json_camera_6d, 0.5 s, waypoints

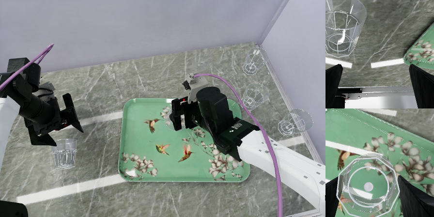R 60 13 695, -48 -35 80, 87 -32 38, 72. L -290 78 628, 11 37 92, 89 -44 7, 86. Camera 743, 1 -42 -91
{"right": {"position": [0.060, 0.013, 0.695], "rotation": [-0.121, -0.881, -0.457, 0.868, -0.317, 0.382], "gripper": 0.072}, "left": {"position": [-0.290, 0.078, 0.628], "rotation": [-0.434, -0.818, 0.377, 0.894, -0.443, 0.068], "gripper": 0.086}}

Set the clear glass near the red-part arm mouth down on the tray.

{"right": {"position": [0.091, 0.018, 0.703], "rotation": [-0.337, -0.819, -0.465, 0.845, -0.481, 0.235], "gripper": 0.031}, "left": {"position": [-0.335, 0.102, 0.639], "rotation": [-0.171, -0.875, 0.452, 0.985, -0.151, 0.081], "gripper": 0.086}}
